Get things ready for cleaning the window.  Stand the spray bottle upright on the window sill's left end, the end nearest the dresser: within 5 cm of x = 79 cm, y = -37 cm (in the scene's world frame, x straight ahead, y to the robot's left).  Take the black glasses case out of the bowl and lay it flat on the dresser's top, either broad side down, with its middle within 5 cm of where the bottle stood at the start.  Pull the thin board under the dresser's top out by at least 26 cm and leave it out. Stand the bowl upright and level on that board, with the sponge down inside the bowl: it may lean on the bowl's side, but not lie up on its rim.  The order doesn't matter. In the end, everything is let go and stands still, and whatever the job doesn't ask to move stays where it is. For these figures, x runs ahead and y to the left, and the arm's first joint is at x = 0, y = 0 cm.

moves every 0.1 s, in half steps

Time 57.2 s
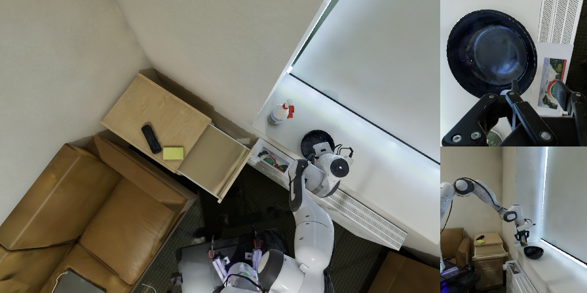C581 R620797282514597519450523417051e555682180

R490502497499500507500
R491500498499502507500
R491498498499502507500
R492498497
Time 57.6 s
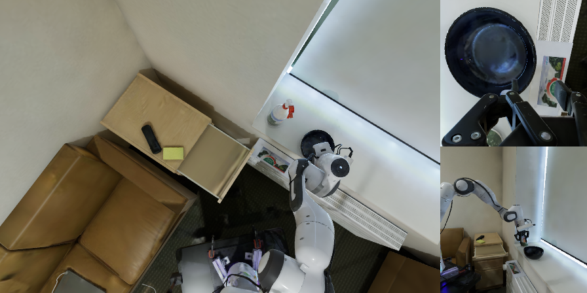C581 R619797282512598518449522417051e555682180

R495498496
R497498498
hold
hold
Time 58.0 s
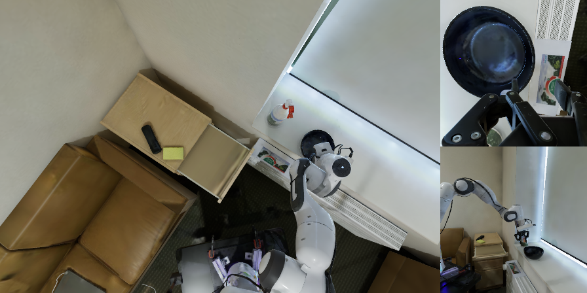C581 R619797282511598518449521417051e556682180

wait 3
R510520497
R517540498
R524568501500500500495
R529590508501500498495
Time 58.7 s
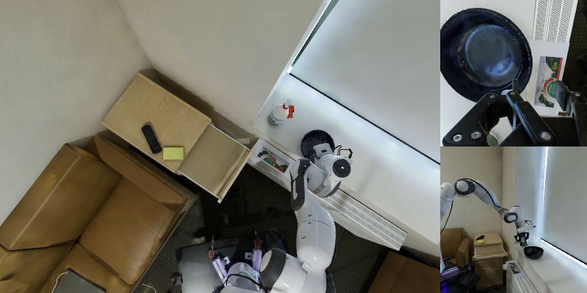C581 R620802281510598517448519417048e557684181

R531596516
R527594524
R522586527
R519568528
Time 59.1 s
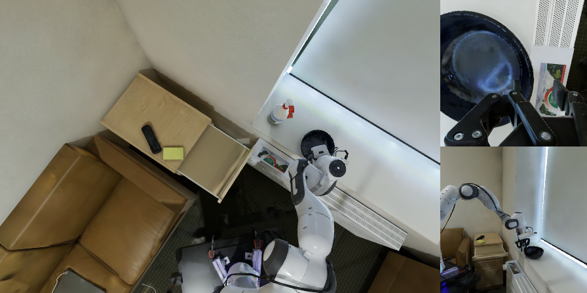C581 R622815281510598516448519417046e561690186

R516552525
R516534522
R512524520
R511514516504500498484
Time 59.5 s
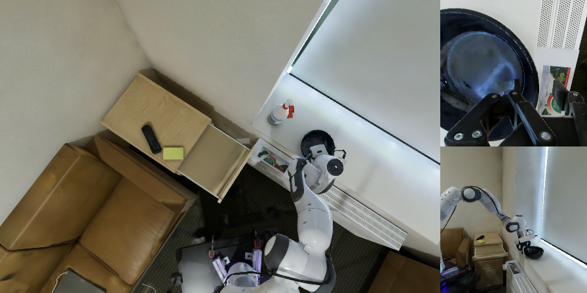C581 R623820283510598516448519417044e562694188

R509510515504500498484
R509508512502498497475
R507506511502498497485
R505506509502500497480
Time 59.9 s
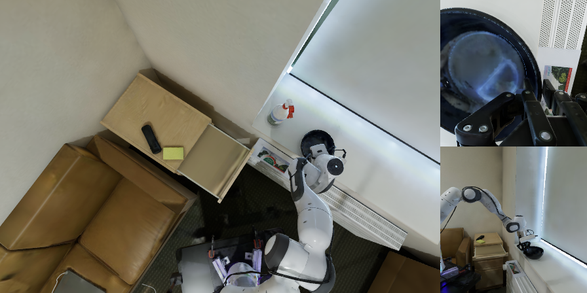C581 R624820283510598517448519416021e563695189

R507508508502500497489
R507508508502500497486
R505506506502500497491
R504504505502500497493
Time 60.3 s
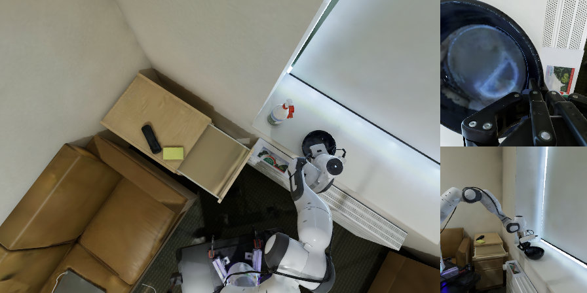C581 R624821284510598518449520416006e563696189

R504504501501500498494
R504504501501500498494
R504504501501500498494
R504504501
R503504500
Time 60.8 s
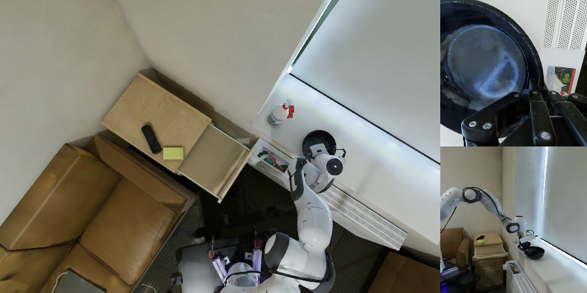C581 R624821284511598518449521417006e563696189

R499488494
R497470490
R492442484
R489414479
R487414477
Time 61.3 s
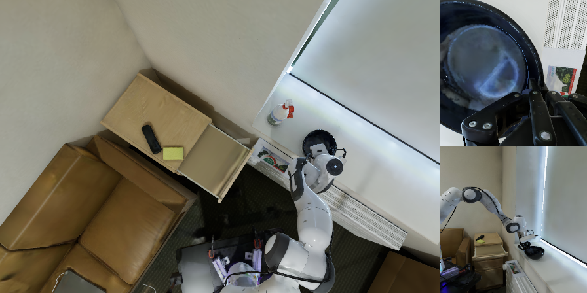C581 R624819285511598519449522417006e563695189

R487420477
R487434477
R487448477
R489454479
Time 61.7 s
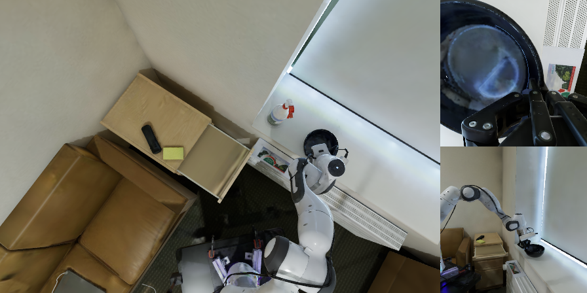C581 R624816284511598519449522417006e562692187

R490456480
R492456484
R495458491
R498468496
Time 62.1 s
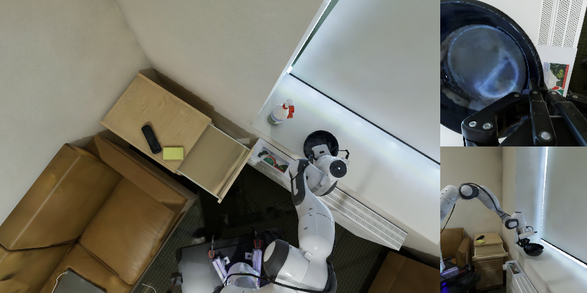C581 R623811282510598518449521417006e561689185

R500484500
hold
R500508503
R502512504
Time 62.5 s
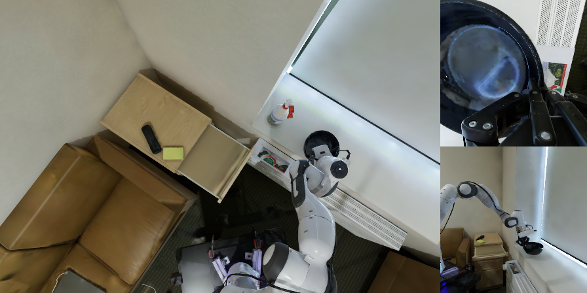C581 R622809281510598518450521416006e560688183

R502508507
R505506509
R505506509
R505504509
